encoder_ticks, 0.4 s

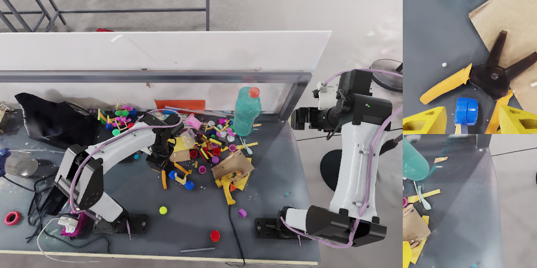R joints -13 78 98 -84 -7 -11, 275 -344 302, 46 1 -89, -1 -100 -2, 94. L joints -35 93 67 -69 -4 -105, 219 159 86, -3 10 -99, 93 -35 -7, 39. Camera -114 -22 892, 50 3 -87, 4 -100 -2
1899,2931,3163,1094,1974,1926,94,1647,3110,2809,1266,2004,857,39

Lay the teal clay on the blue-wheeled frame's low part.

1899,2931,3163,1094,1974,1926,94,1896,3061,2768,1302,2134,952,34
